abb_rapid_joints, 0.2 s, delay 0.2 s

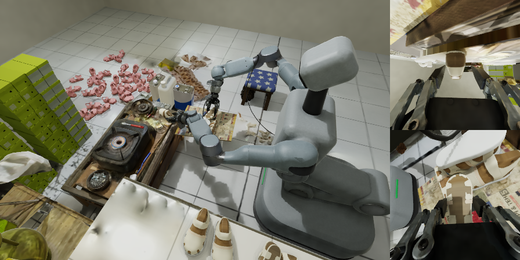R joints 22 36 -81 67 53 -13 -69, 495 -260 29, -9 59 -81, 93 -24 -27, 56. L joints -13 -83 76 -58 80 -3 31, 760 -116 50, 80 -33 -50, 38 92 1, 62. Camera 220 738 1093, 24 -59 -77, -93 -37 0
T_ROB_R: MoveAbsJ [22.3,35.5,-80.8,67.0,52.6,-12.9,-68.6], vmax, fine, tool0;
T_ROB_R: g_MoveTo 56.3;
T_ROB_L: MoveAbsJ [-12.6,-82.9,76.2,-58.5,80.0,-2.8,30.5], vmax, fine, tool0;
T_ROB_L: g_MoveTo 62.4;

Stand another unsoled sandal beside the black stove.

T_ROB_R: MoveAbsJ [30.3,32.2,-79.7,71.7,51.5,-19.1,-73.6], vmax, fine, tool0;
T_ROB_R: g_MoveTo 15.8;
T_ROB_L: MoveAbsJ [-15.9,-75.6,72.1,-73.6,80.0,-6.1,38.0], vmax, fine, tool0;
T_ROB_L: g_MoveTo 62.7;
